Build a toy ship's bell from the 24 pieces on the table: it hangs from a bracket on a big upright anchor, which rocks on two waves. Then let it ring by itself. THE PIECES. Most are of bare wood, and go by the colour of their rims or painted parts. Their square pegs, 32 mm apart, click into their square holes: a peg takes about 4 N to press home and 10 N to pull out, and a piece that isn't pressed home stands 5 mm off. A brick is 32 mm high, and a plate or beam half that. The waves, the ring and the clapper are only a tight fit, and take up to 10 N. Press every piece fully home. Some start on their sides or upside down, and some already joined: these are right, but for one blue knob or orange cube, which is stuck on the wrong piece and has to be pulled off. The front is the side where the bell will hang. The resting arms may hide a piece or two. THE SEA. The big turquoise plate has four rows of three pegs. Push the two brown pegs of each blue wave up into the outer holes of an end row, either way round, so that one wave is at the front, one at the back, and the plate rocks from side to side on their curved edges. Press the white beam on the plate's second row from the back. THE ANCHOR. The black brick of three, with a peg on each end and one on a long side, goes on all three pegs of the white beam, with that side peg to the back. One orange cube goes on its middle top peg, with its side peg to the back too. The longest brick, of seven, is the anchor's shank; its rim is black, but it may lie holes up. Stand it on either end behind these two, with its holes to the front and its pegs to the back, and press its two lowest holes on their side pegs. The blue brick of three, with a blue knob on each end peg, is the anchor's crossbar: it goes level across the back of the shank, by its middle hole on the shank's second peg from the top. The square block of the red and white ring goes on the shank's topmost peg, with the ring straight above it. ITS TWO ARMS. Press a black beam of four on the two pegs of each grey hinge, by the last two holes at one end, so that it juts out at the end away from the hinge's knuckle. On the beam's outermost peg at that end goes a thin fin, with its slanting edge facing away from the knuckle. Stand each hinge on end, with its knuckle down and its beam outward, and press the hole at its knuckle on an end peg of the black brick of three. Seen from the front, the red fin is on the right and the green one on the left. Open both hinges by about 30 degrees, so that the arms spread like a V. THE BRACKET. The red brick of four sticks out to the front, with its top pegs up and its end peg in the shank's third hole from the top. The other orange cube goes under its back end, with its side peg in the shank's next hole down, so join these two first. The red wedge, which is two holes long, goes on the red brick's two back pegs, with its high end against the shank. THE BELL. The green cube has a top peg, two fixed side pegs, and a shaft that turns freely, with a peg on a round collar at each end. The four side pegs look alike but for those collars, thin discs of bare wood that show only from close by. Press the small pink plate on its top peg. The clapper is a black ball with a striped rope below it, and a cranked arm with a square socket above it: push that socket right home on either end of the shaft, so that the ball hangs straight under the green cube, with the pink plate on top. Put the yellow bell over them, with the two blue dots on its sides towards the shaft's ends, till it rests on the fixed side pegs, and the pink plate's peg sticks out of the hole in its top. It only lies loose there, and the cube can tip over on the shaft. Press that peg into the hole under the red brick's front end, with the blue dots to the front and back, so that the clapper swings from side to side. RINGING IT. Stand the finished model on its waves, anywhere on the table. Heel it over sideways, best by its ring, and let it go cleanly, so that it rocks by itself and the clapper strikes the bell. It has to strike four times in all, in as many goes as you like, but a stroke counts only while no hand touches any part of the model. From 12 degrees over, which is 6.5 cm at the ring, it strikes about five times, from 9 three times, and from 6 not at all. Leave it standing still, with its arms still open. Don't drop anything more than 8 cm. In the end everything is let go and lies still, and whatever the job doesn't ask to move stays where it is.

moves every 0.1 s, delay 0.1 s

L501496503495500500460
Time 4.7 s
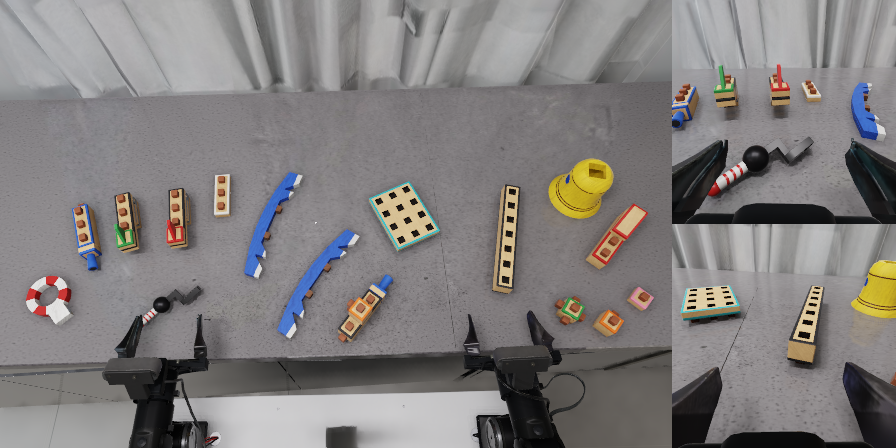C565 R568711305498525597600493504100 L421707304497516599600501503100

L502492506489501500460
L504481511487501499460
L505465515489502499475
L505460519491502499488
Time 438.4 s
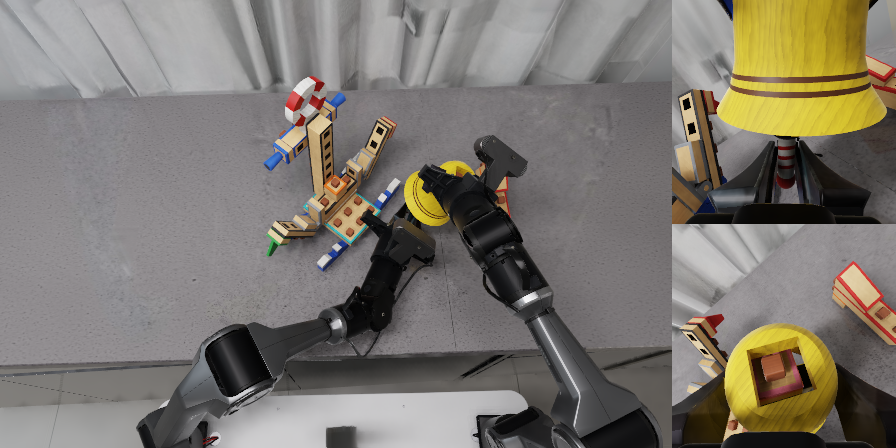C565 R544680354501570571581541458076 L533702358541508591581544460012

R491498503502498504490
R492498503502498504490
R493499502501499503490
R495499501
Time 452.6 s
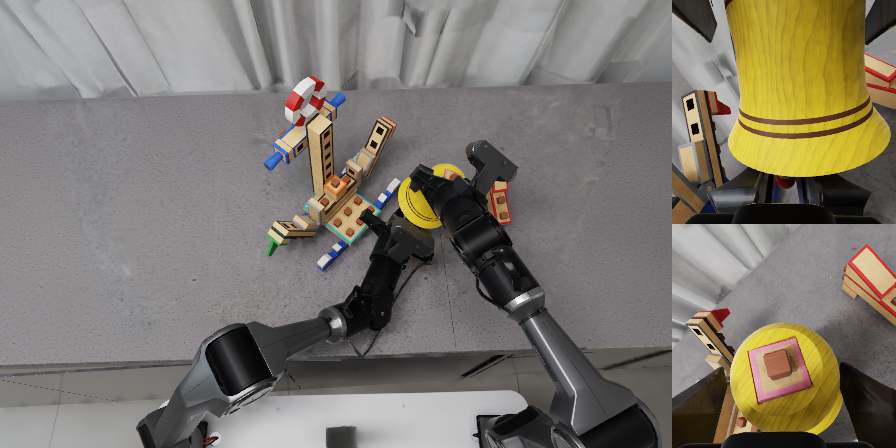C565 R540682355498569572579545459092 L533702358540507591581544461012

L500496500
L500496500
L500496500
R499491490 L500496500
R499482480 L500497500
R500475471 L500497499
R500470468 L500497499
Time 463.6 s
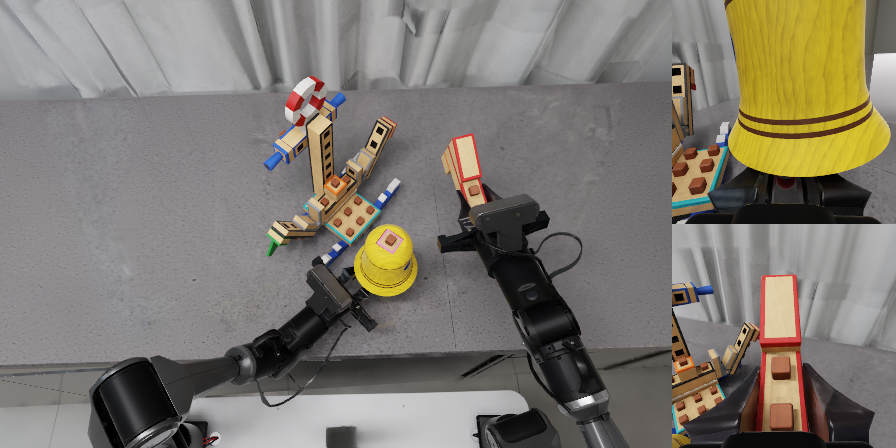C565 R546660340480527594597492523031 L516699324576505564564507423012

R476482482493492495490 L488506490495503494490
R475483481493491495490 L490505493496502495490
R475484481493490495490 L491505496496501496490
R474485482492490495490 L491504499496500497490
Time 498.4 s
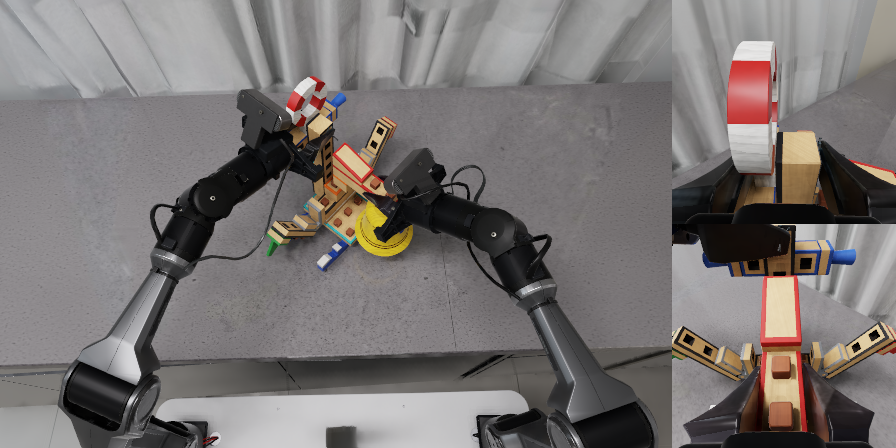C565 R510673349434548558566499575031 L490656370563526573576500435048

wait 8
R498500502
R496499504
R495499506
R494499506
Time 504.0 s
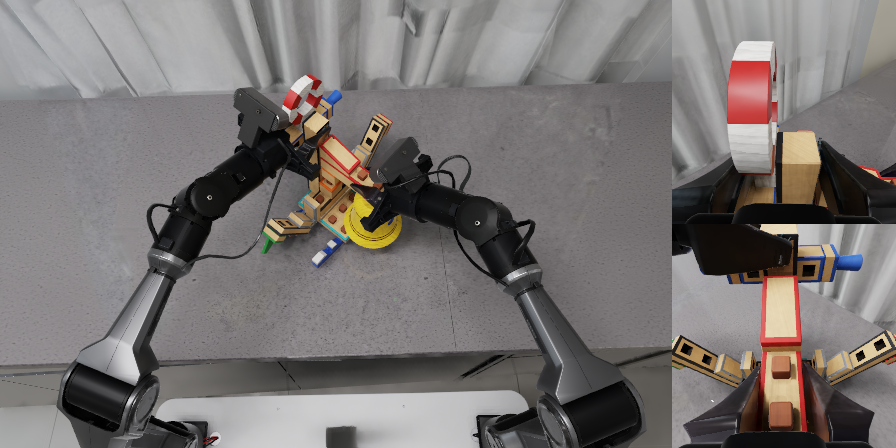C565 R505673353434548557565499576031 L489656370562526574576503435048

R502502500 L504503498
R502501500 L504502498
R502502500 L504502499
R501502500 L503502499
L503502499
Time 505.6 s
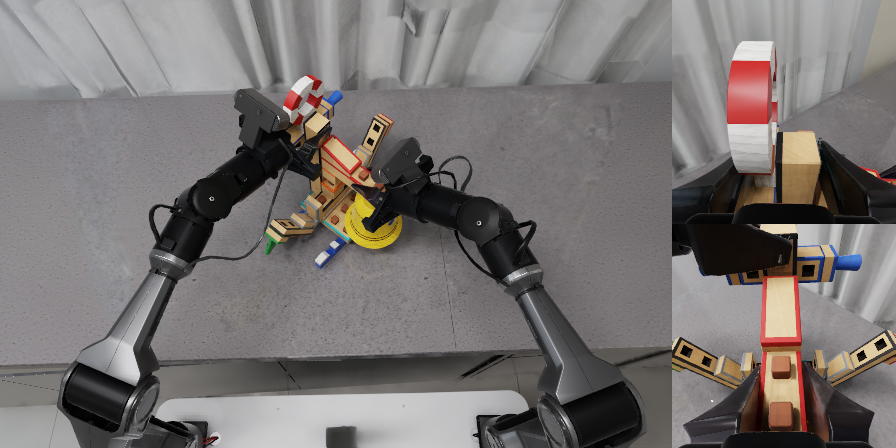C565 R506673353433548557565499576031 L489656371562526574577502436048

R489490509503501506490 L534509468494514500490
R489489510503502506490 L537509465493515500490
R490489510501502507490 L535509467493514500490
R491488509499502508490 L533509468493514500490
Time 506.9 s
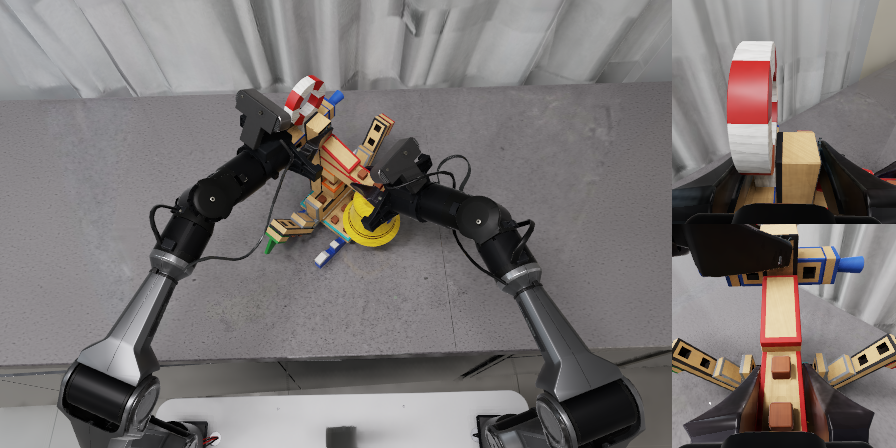C565 R505673353433546558565499576031 L489656370562526574576503435048

R491488508502502506490 L534509468493514500490
R493491506501501504490 L526507475494510500490
R495493505501501503490 L520505481496508500490
R496494504501501502490 L516504486496506499490
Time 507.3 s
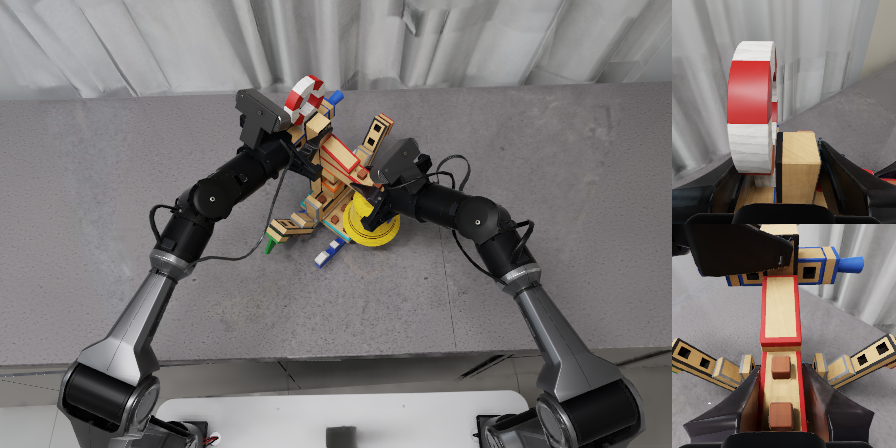C565 R505673354433547558565499576031 L489656370562526574576503436048

R497495504 L512503489497505499490
R497496503500500501490 L510503490497504500490
R498497503 L507503492498503500490
R497497502 L506502494498502500490
R497498501 L503502496
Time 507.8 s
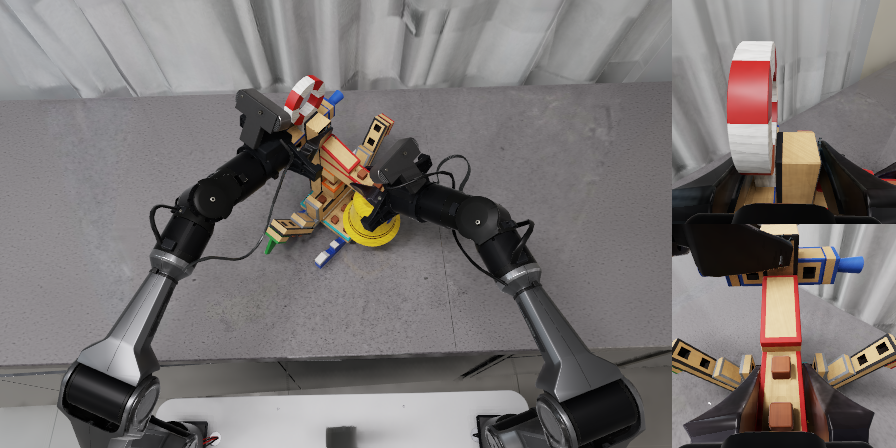C565 R505673353433547558565499576031 L489656370562526574577502436048

R498499501500499500490 L501501498499501500490
R499499501 L500501499500500500490
R499500500 L498500501
L498501501
L498501500
L498500500
L498500500
L498501500
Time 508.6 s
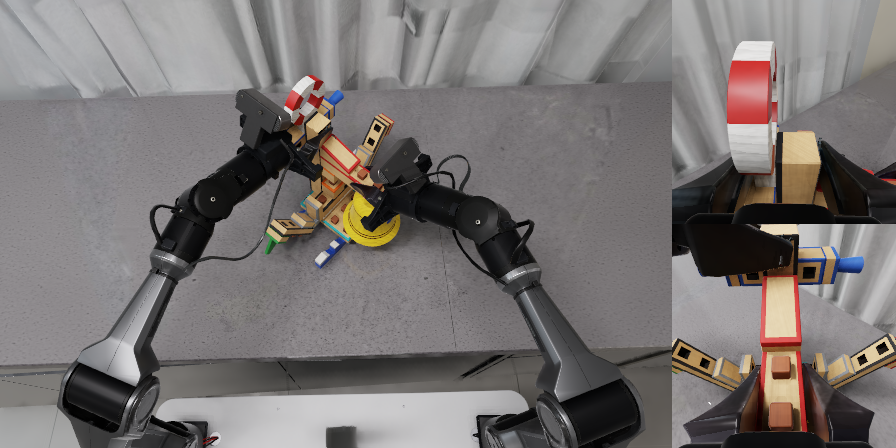C565 R505673353433547558565499576031 L489656370562526574577502436048

L498501500
L498501501
L498501501
L498501501
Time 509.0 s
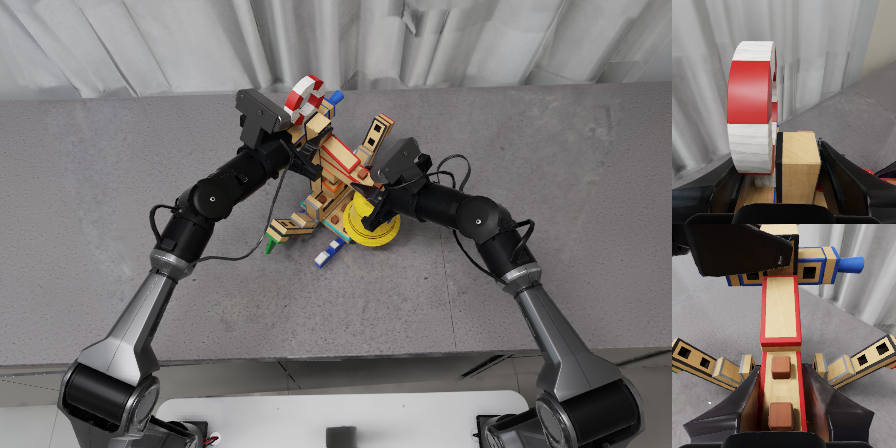C565 R505673354433547558565499576031 L489656370562526574576502436048

hold
hold
hold
R499499500500500500539 L499500500500499500540
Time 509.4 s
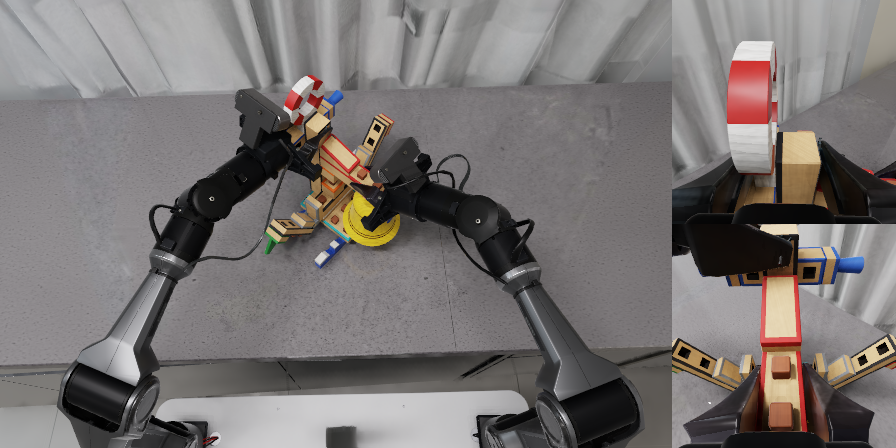C565 R505673354433547557564499576031 L489656370562526574577502436048

R499500500500500500539 L499500500500499500540
R500500500500500500532 L499500500500500500533
R500503499499500499512 L498503502501500502513
R500504499 L497506505501499503500
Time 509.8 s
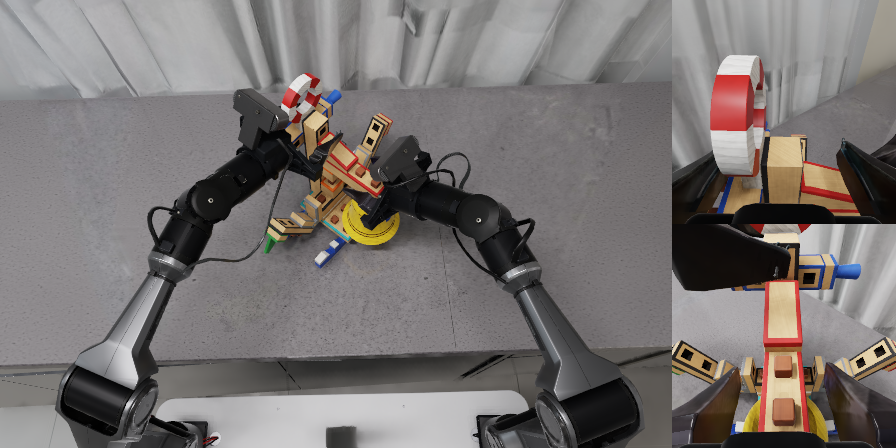C565 R505672354432546558564499576068 L490654369563524574576499435085

R500504499 L496506505501499503500
R500503499 L497505505
R500503499 L497505505
R509497491 L489503494
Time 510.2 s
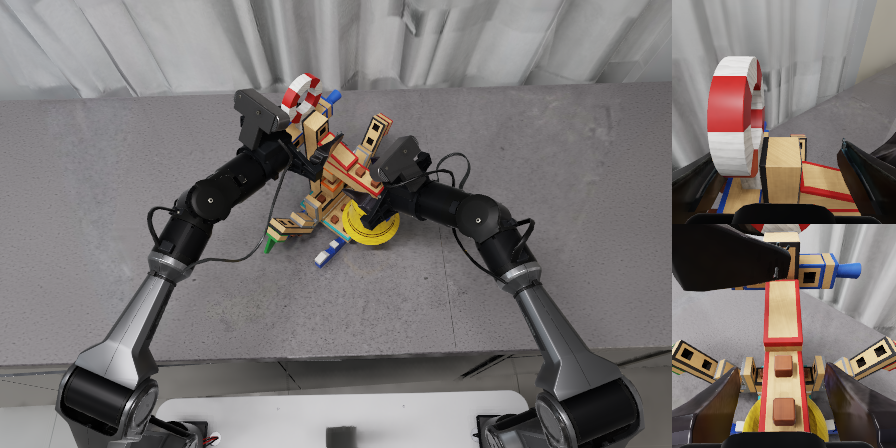C565 R505672354433546558565499576069 L490654369563524574576500435086

R518491483 L481500484
R525486476 L475496476
R528483472 L474491471499500500500
R527484472 L478491471
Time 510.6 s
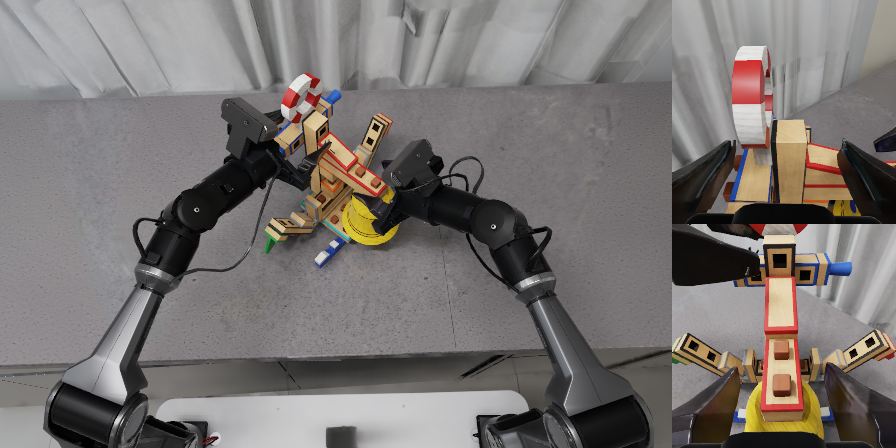C565 R510669350433546558565498576069 L484654365561525575577503436086

R526486473 L481494474498501501500
R517492481 L487491483494501504500
R509498488 L492488491491501506500
R503502494 L496491497492501505500
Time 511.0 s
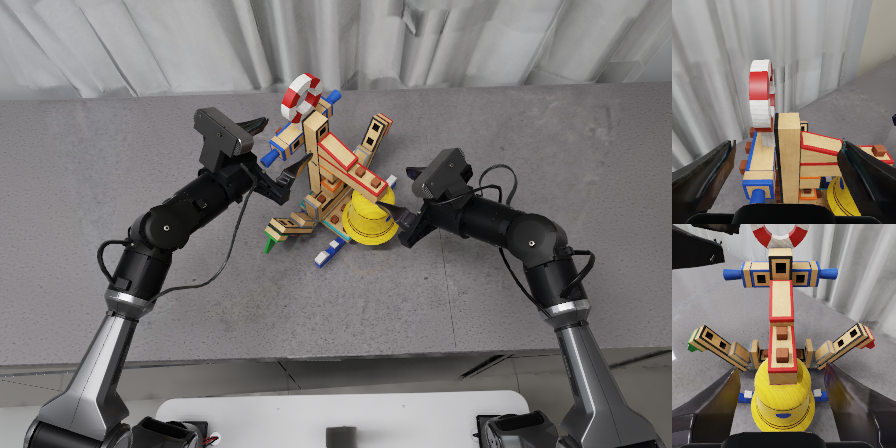C565 R518663343433546559565498576069 L478648357562527574576505435086

R502504498 L496493503491500505500
R501504499 L497497508491499506500
R500504499 L497497509490498505500
R500504499 L497497508492498504500
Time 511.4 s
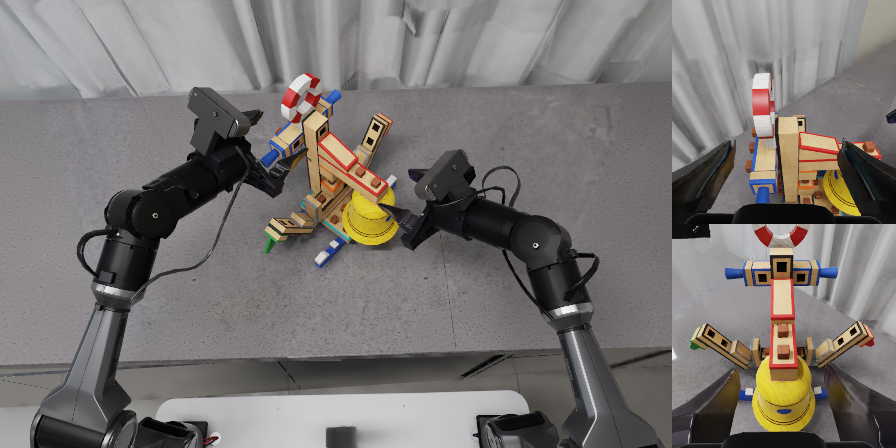C565 R519663342433546559565498576069 L477643356560537571575505434086

R500504499 L498499508493498503500
R501503498 L499501510494498503460
R501501498 L501501512495498503460
R500499498 L502501513495498503463
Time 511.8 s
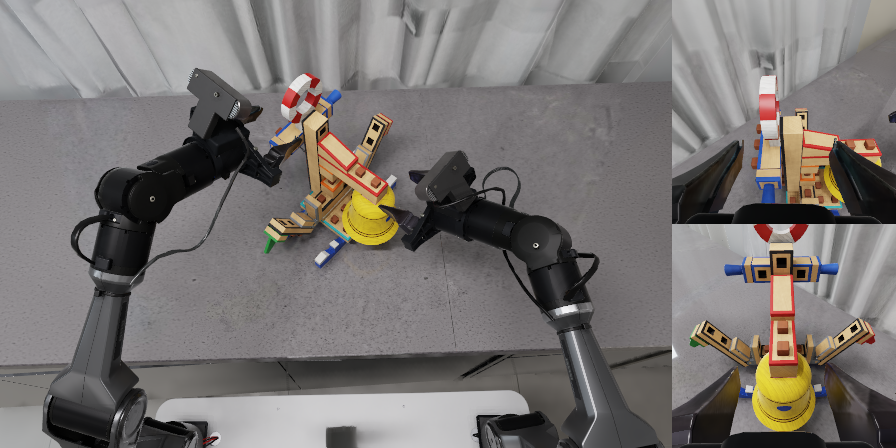C565 R519664342433547558565498576069 L476641357557544569575505434063

R500498498 L502501513495498502482
R500498498 L503503510496498501493
R500498499 L503503506
R499498499 L503503505
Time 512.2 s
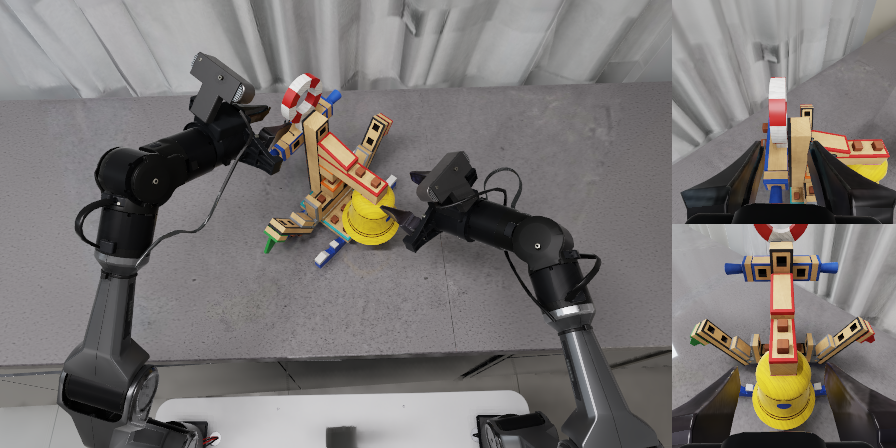C565 R519664342433547558565498576069 L476640359555549568576505435035

R499499499 L502501504
L502501504
L502501504
L502501504
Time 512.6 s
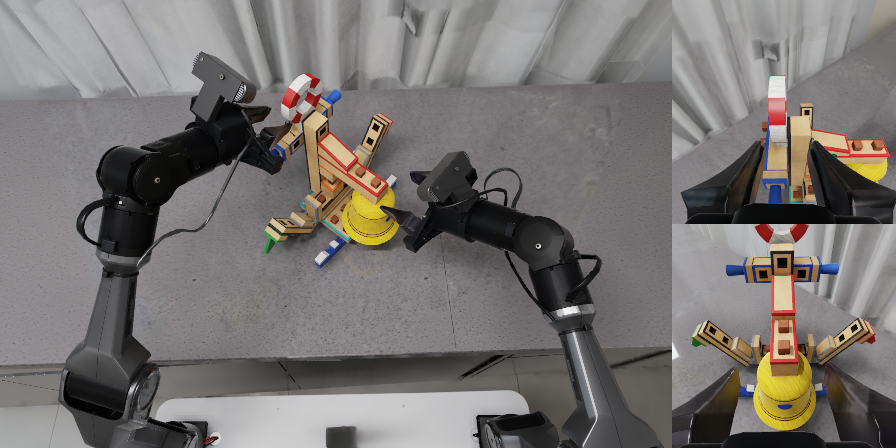C565 R519664341433547558565499576069 L476641360554550567576504435035

L501500504
L501498503
L500498502
L500498500
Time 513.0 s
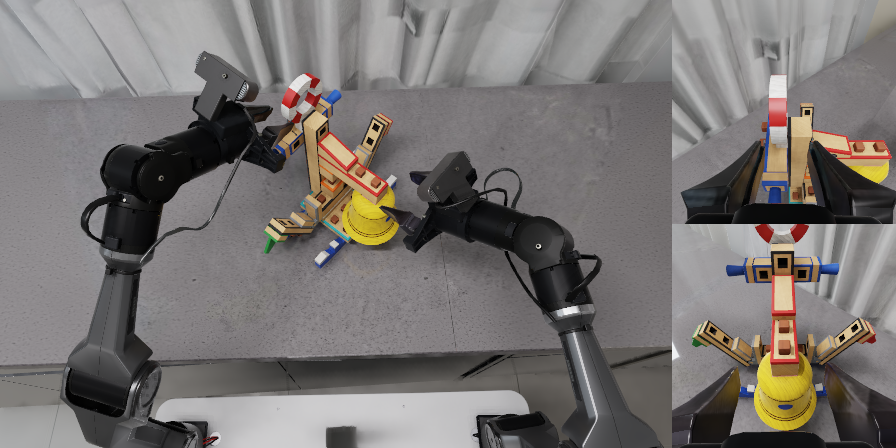C565 R519664341433547558565499576069 L476642360554550567577503436035

hold
hold
hold
hold
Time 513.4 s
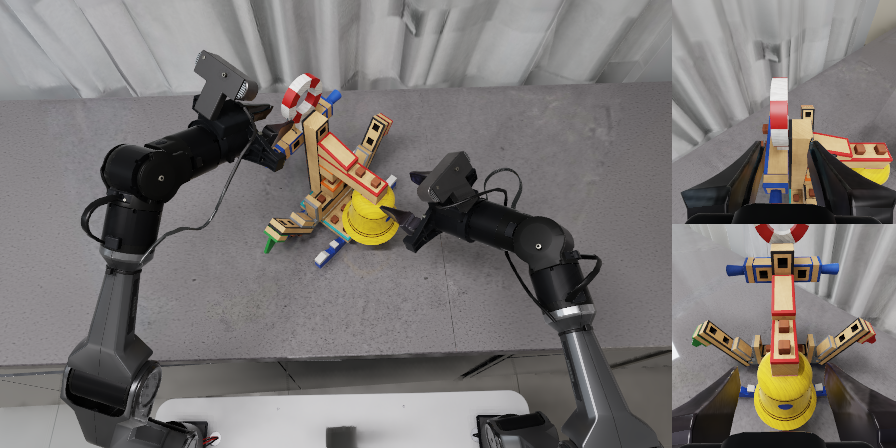C565 R519664341433547558565499576069 L476641361554549568577504436035

L501503505499500500500
L501506511498500499500
L501506511
L501505508
L502502503
L503501504
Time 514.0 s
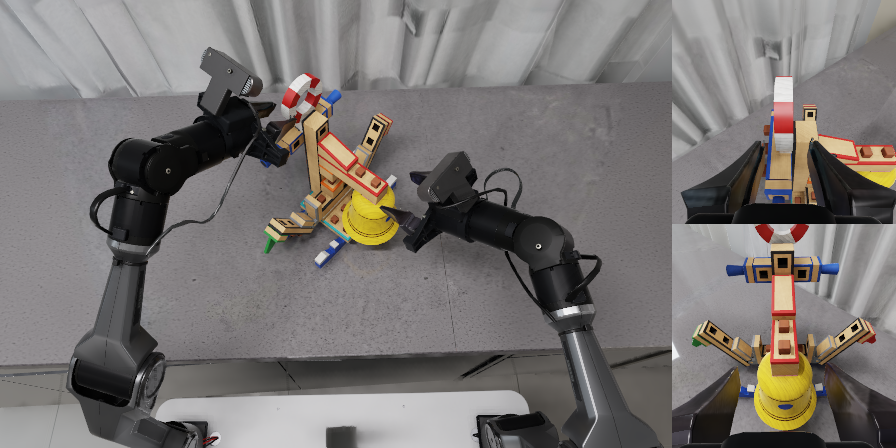C565 R519664341433547558565499576069 L477643364554550567577503436035

L505502505
L505503507
L505503507
L506502506
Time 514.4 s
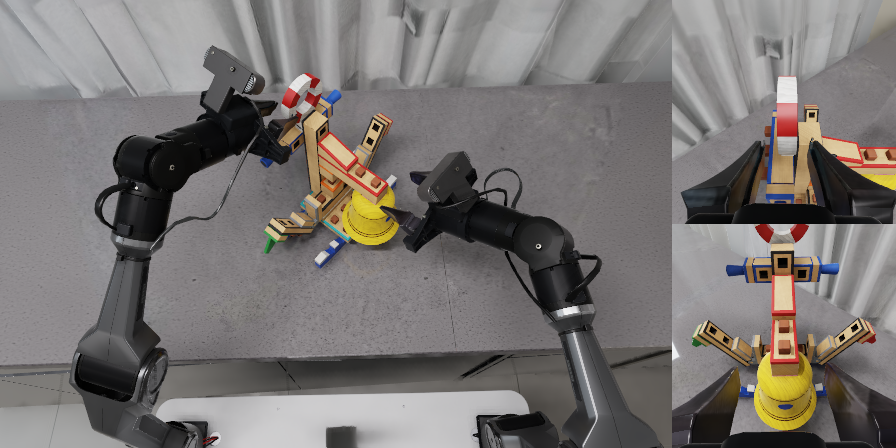C565 R519664341433547558565499576069 L478645365554551567577502436035

L506501505
L505500505
L504499504
L503499503
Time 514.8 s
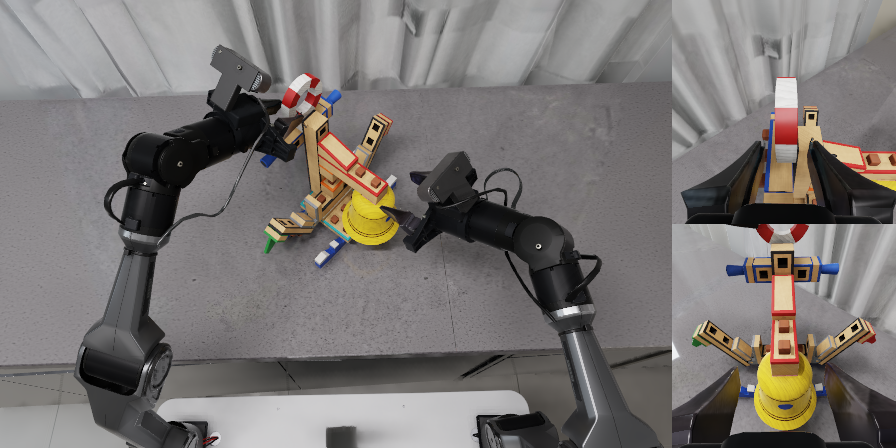C565 R519664341433547558565499576069 L479646367555551567577502436035

L502498501
L500497500
L500497500
L500497500
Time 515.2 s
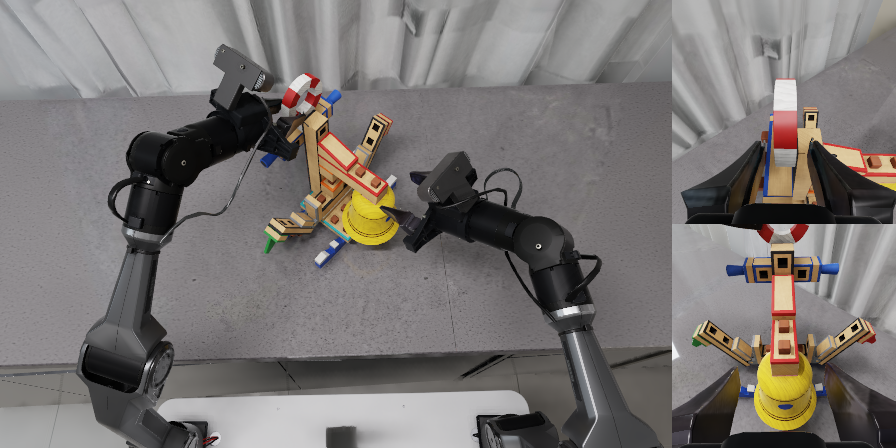C565 R519664341433547558565499576069 L480646368555551567577502436035

L499497500501500499465
L499497500500500499465
L500498500500500500480
L499499500500500500485
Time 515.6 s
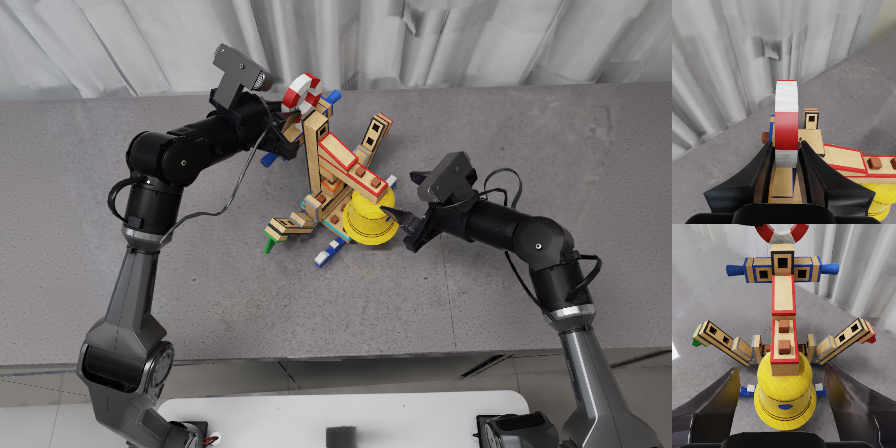C565 R519664341433547558565499576069 L480646368555550567577502436016

L499499499500500500485
L499499499500500500485
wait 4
L496500495502500499490
L493500491503500497490
L489501486505500495490
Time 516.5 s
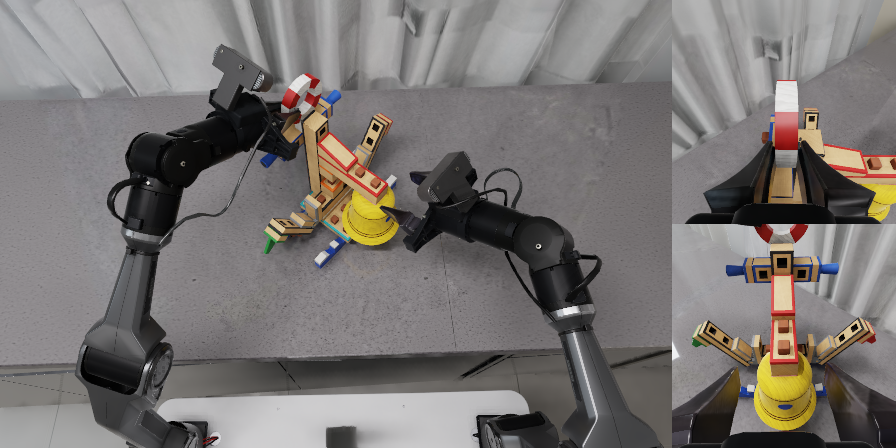C565 R519664341433547558565499576069 L480646367555550567577502436016

L486502483506501494490
L484502481507500493490
L485502482507500493490
L490502487505501495490
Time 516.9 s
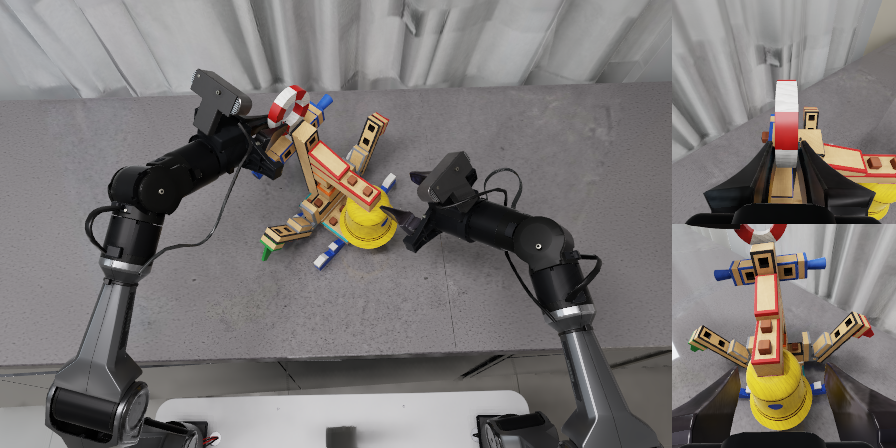C565 R519664341433547558565499576069 L475646361557541571577501437016

L492501490504501496490
L493502491504501496490
L494502491503501496490
L495502493503501497490
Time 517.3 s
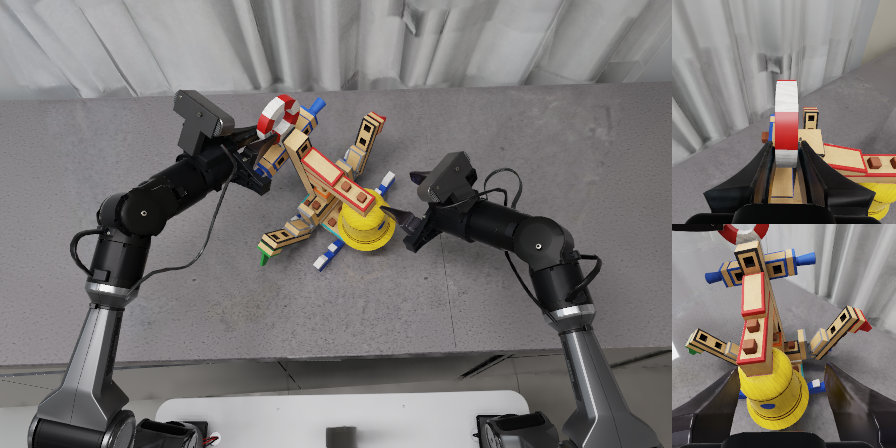C565 R519664341433547558565499576069 L471647357559535573577502437016

L496501494502501497490
L496502494502501497490
L496502494502501497490
L497501496
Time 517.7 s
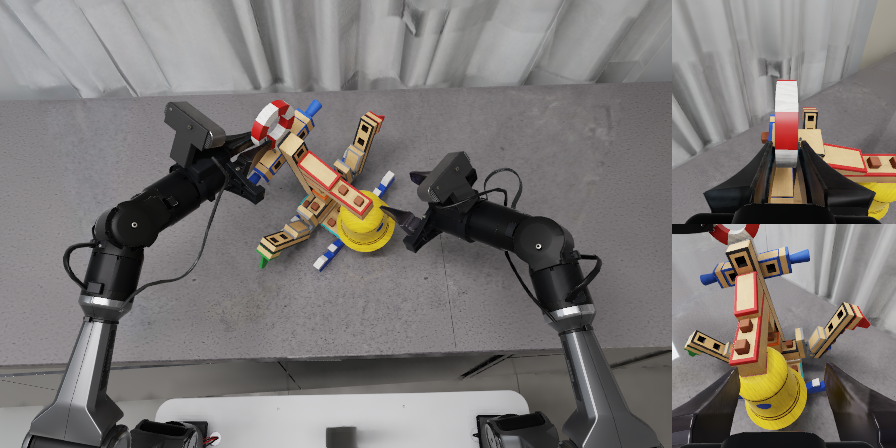C565 R519664341433547558565499576069 L470647355560531574577502436016

L498501497
hold
hold
hold
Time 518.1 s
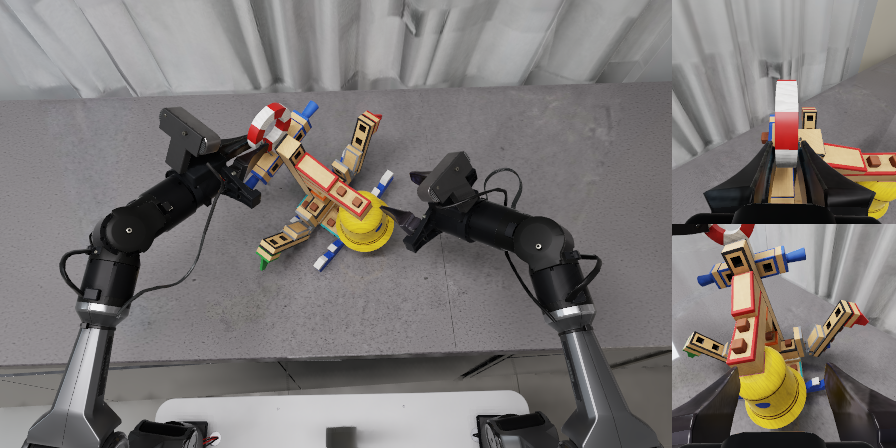C565 R519664341433547558565499576069 L469647354560530574577502437016

hold
hold
hold
hold
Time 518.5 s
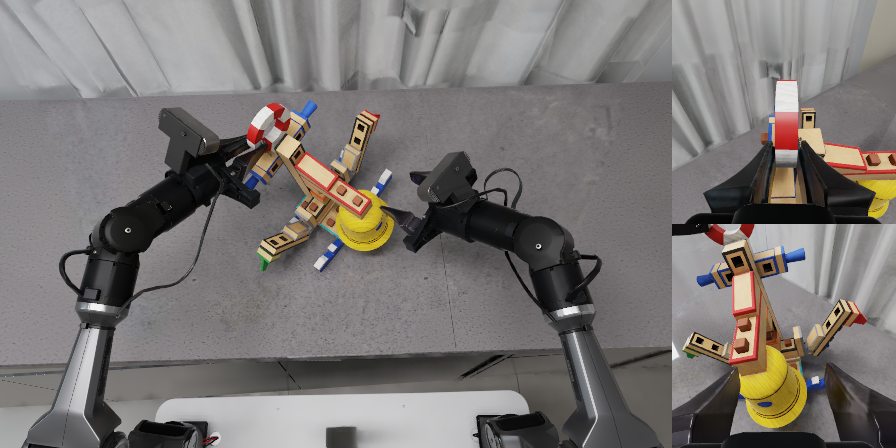C565 R519664341433547558565499576069 L468647354560529574577502436016

hold
hold
hold
L501500499500500499540
L501500499500500499540
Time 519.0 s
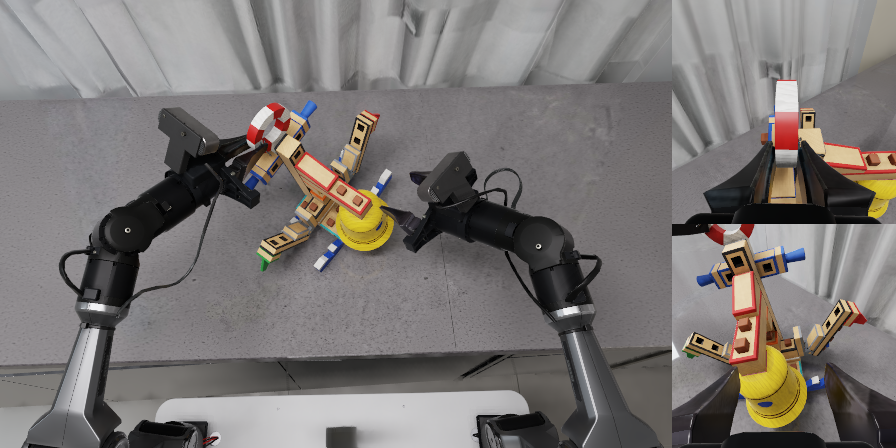C565 R519664341433547558565499576069 L469647354561529574577502436020

L501501500499500499540
L499506503499500501540
L499507504499499501540
L499507503499500501527
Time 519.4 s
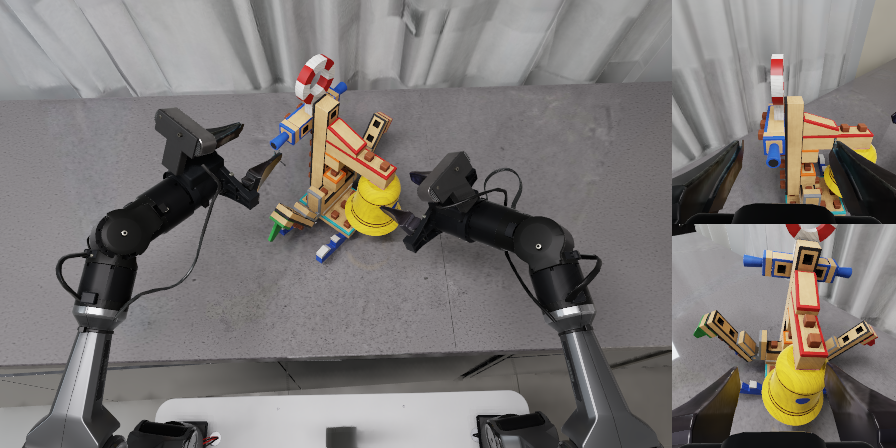C565 R519664341433547558565499576069 L469645353561527574577501436080

L500507503499500501511
L499506503
L500505502
L500504502
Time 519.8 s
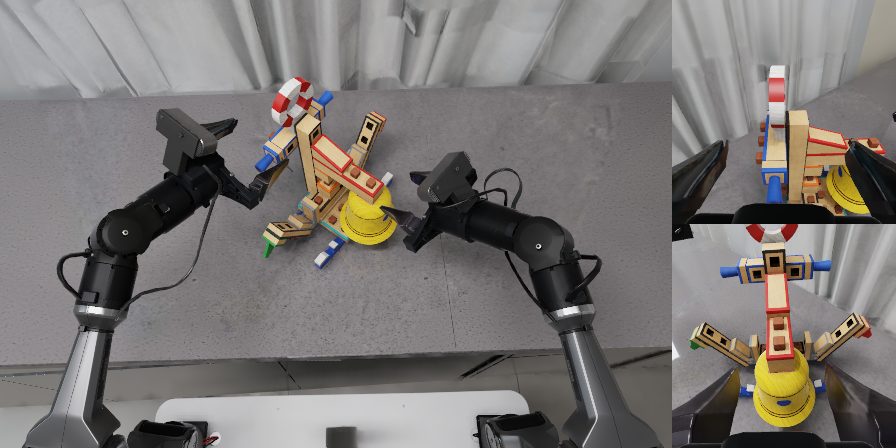C565 R519664341433547558565499576069 L469646353561528574577501436099

L500502501
hold
hold
L496498496
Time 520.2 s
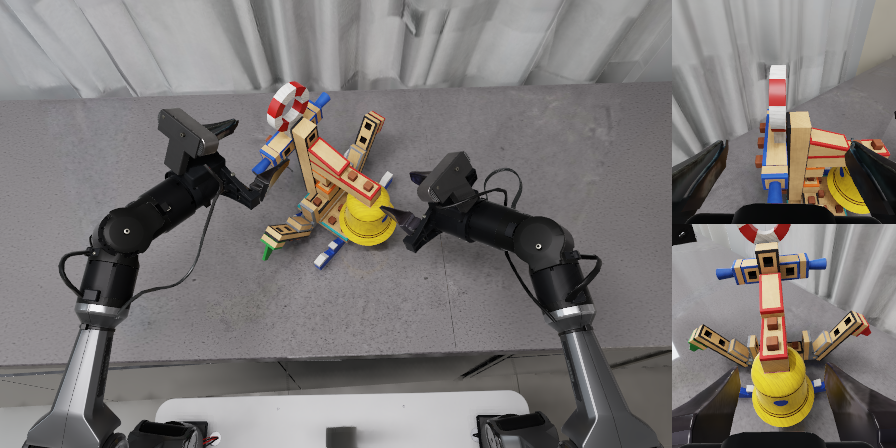C565 R519664341433547558565499576069 L469646354561528574577501436099

L493497491
L485493481
L482489473
L487488475
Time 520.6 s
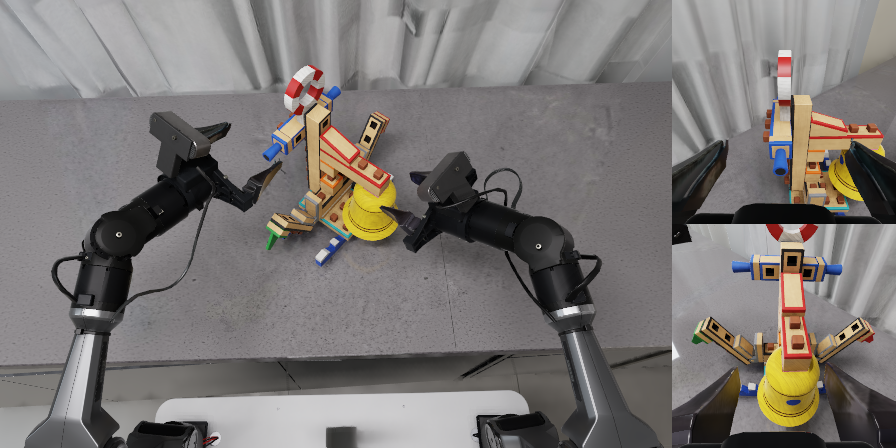C565 R519664341433547558565499576069 L465646352560529575578501437099

L489490477
L490493479
L491495480
L493495483
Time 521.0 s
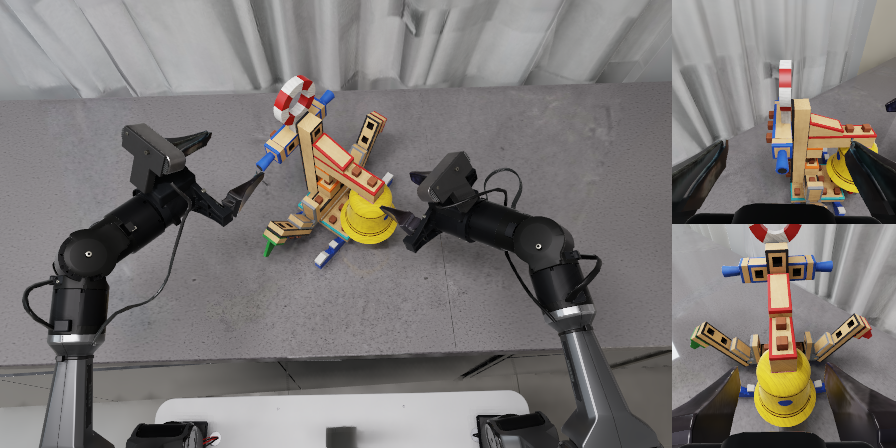C565 R519664341433547558565499576069 L460643345560528575578502437099

L495496486
L497497488
L498498489
L498499489
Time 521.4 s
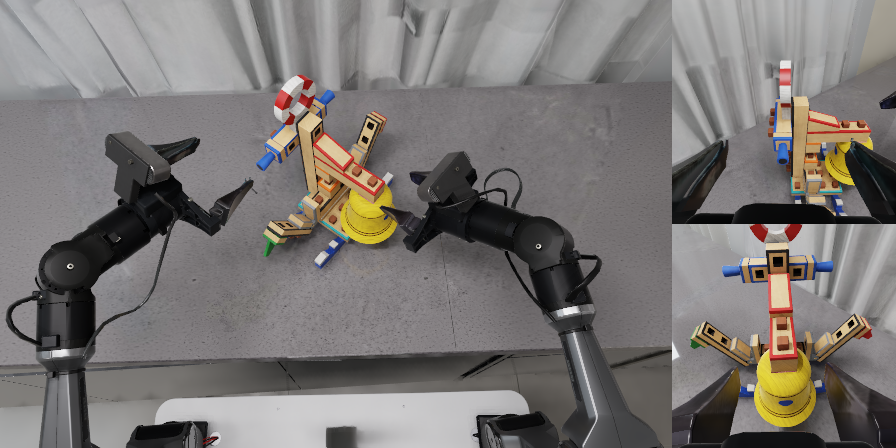C565 R519664341433547558565499576069 L457641342560528575578502437099

L498499490
L498499490498502500500
L501499493
L502500495
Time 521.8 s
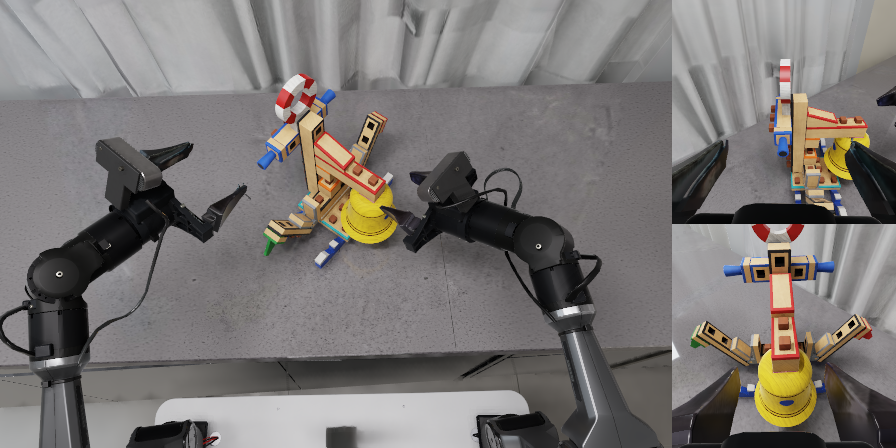C565 R519664341433547558565499576069 L455641339560528575578502437099

L503498497
L502498498
L502498498
L502498498
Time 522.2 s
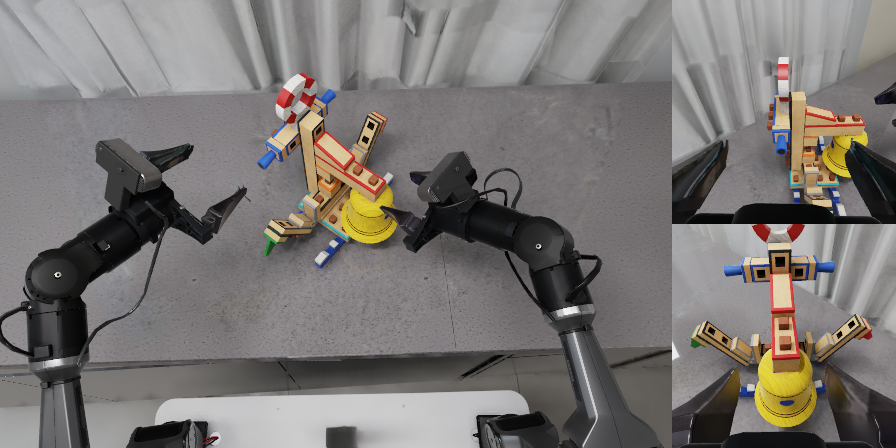C565 R519664341433547558565499576069 L455641339560529575577502437099

L502499498
hold
hold
hold
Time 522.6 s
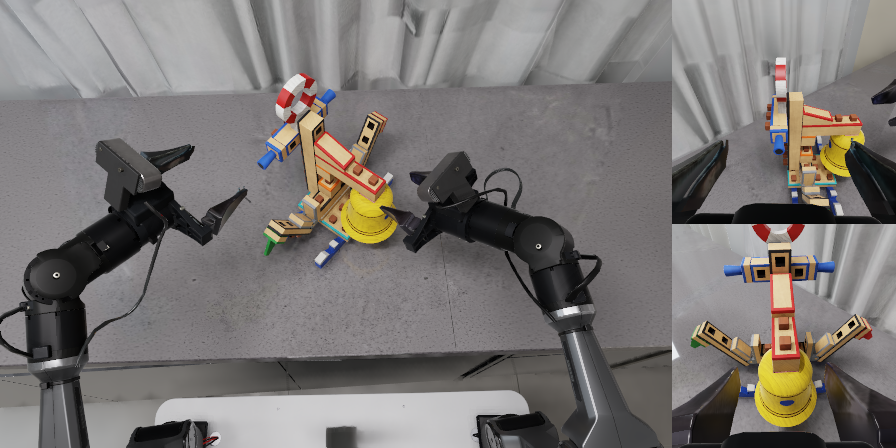C565 R519664341433547558565499576069 L456641338561529574577502436099

hold
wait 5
L509498512496501502460
L518497524492502505460
L521499529490502507460
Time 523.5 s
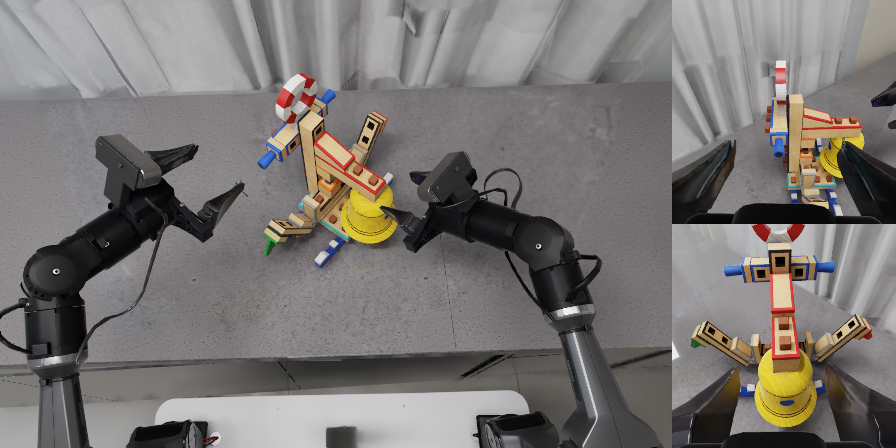C565 R519664341433547558565499576069 L457639340561530573576501435076

L522505532490499508468
L521506532491497508481
L519503529494496507493
L512501521497496506500
